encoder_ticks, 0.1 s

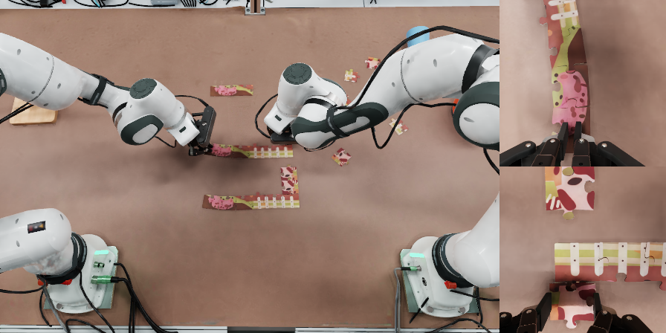R joints 19 35 27 -116 -25 144 -118, 407 -100 16, -2 0 -100, -2 100 0, 51. L joints 16 36 -46 -141 34 170 44, 369 166 16, -5 -36 -93, -98 18 -1, 12. Camera -87 6 1038, 35 2 -94, 1 -100 -2
2263,2444,2355,727,1761,3690,706,51,2228,2456,1522,448,2436,3986,2552,12

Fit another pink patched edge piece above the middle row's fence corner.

2273,2448,2348,731,1754,3692,716,40,2228,2457,1524,443,2435,3986,2551,12
